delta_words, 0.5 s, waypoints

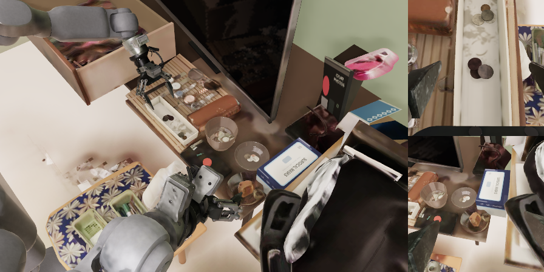R 38 662 375, 45 58 68, 84 -1 -54, 88. L -146 951 870, 41 77 -49, -76 -1 -65, 88. Camera 1037, 0 80 60, 100 0 0

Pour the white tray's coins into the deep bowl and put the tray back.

L right 10 down 15 near 10 tipaway 0 open 1
